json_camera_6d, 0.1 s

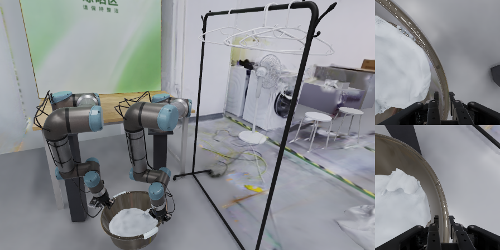R -153 561 1283, 2 78 62, 96 17 -23, 20. L -494 506 1364, 4 74 67, -96 -16 23, 19. Camera 1304, 6 -92 -38
{"right": {"position": [-0.153, 0.561, 1.283], "rotation": [0.283, -0.602, 0.746, 0.959, 0.165, -0.231], "gripper": 0.020}, "left": {"position": [-0.494, 0.506, 1.364], "rotation": [-0.279, 0.656, -0.701, -0.959, -0.159, 0.232], "gripper": 0.019}}

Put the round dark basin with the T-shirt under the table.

{"right": {"position": [-0.157, 0.580, 1.299], "rotation": [0.269, -0.614, 0.742, 0.963, 0.157, -0.219], "gripper": 0.000}, "left": {"position": [-0.501, 0.527, 1.375], "rotation": [-0.267, 0.670, -0.692, -0.963, -0.158, 0.218], "gripper": 0.000}}
